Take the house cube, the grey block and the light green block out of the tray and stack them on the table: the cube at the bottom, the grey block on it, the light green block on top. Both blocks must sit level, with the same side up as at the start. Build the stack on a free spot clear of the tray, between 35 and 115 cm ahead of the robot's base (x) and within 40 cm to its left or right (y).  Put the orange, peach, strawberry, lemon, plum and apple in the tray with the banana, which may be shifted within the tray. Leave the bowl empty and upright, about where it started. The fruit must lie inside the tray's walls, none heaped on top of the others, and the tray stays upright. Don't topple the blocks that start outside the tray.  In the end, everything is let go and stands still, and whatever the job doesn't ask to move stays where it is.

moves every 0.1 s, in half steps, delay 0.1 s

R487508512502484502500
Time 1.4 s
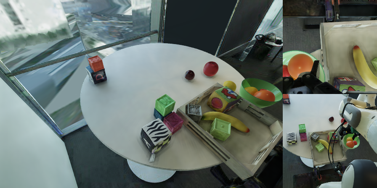C546 R615571330503595468414486450088e637459244

R475516523505470505500
R464522535507456508500
R458528542509450508500
R460530543509446508500
R462528543509446508500
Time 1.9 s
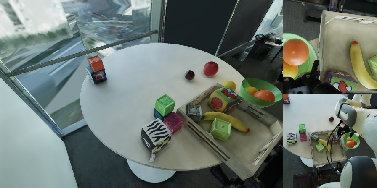C546 R609575334505596473428485432088e635459247

R464528544509446508500
R466526544509446508500
R466526544509444508500
R469528542509444508500
R469530540511444506500
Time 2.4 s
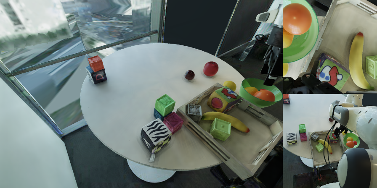C546 R601581339507598480455485412088e632459252

R469530540511444506500
R470532537511444506500
R470534535511444506500
R473538531511444508500
R474540527509444508500
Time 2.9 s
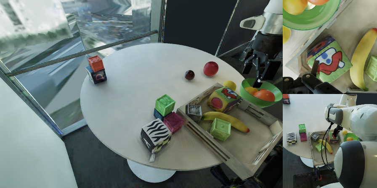C546 R595587345506599488488489401088e628460257

R474544525509444508500
R475544523509444508500
R475544519509448508500
R479542514508454510500
R483536511506462509500
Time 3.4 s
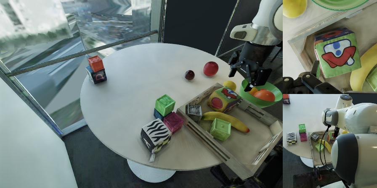C546 R591595349505600495521494402088e625461261

R486524507505474507500
R489518506505478507500
R489516504505480507500
R489516502505480507500
R492518500503480507500
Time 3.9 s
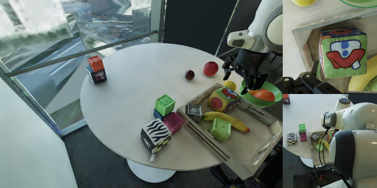C546 R590599350504600498535497406088e623462263

R491520502502480509500
R491516502503482507500
R493512503503488507500
R493506503501492504500
R494502501501496504500
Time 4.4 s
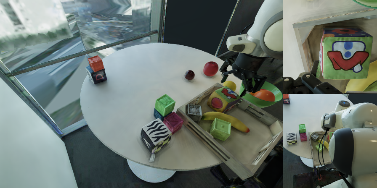C546 R589602349502600499543498410088e622463264

R493500503
R493500503
R496500501
hold
hold
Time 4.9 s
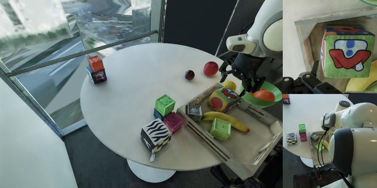C546 R588602350500600500544499410088e622463265

hold
hold
hold
R501520506
R498538512
R499540512
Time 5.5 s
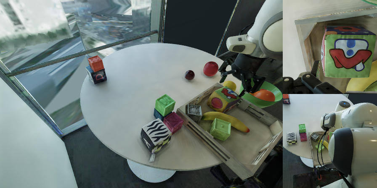C546 R588603350500600500544500410088e621463266

R500546510
R500544508
R498540510
R498530510
R498526510
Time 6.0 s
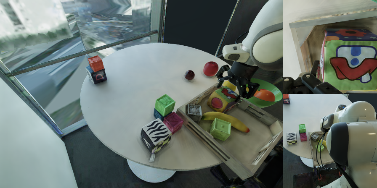C546 R588611350500600500544500410088e618465270

R498520510
R498520510
R498516510
R499512504
R502506498
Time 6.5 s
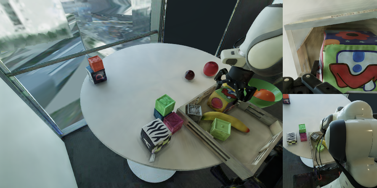C546 R589615350500600500544500410088e617467273

hold
hold
hold
hold
R500498500500500500460
R500498500500500500460
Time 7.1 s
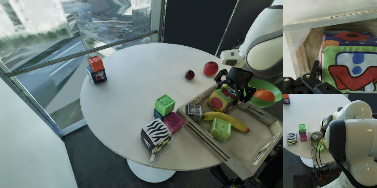C546 R589615350500600500544500410087e616467273

R500498500500500500460
R500498500500500500460
R500498500500500500460
R500500500500500500460
R499476496500500500460
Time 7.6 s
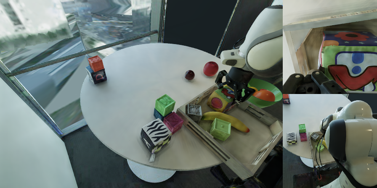C546 R589615350500600500544500410071e617466272

R495452493
R491412492
R488376491
R465380501498504498490
R445396511498508498490
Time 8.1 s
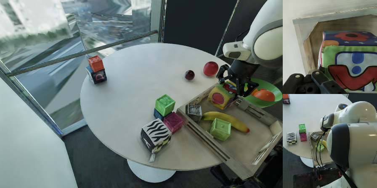C546 R586603351498600500544501410071e620464268

R444432513499508496490
R435466519497510493490
R427488526498512491490
R422496533496512491490
R414502541496512491490
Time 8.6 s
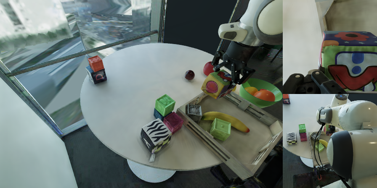C546 R574593353496600501541503409071e620463264

R411506545496512491490
R411508547496514491490
R409512546495514493490
R406512548495514493490
R409514546497514493490
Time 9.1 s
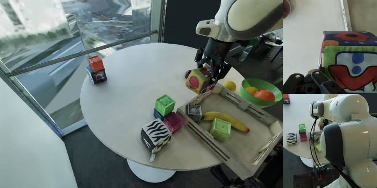C546 R558593360497600501536502407071e612467271

R405514545497514493490
R403516545495516493490
R405518543495516493490
R405522545495514493490
R404526547497514493490
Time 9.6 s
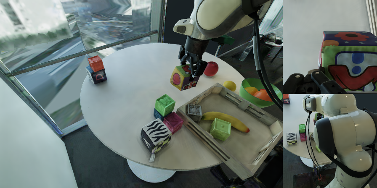C546 R543595366497600501531502405071e604473278

R407528546497514495490
R405534545497514495490
R405540543497516495490
R407542542497516493490
R419556536497514493490
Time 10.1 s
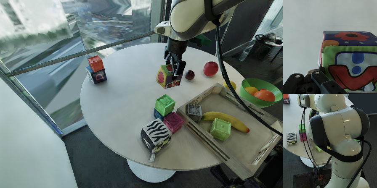C546 R528599373497600501526502403071e596483286

R433562529497514493490
R448558522497512493490
R467554513497510493490
R478546508497508495490
R483538503497506495490
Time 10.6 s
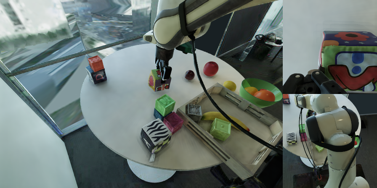C546 R520609378498600500522501402071e589493292

R485530501499506496490
R485526503499506496490
R485524503501506496490
R485524503501506496490
R485522501501506496490
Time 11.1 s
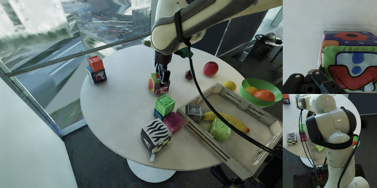C546 R519614378499600499521499402071e587496293

R490516498500506498490
R493512494502506498490
R493508496
R493508494
R493508492
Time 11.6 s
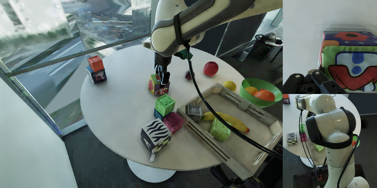C546 R519615378499600499521499402071e587497294

R493508492
R493506492
R493506492
R495506495
R496504497
hold
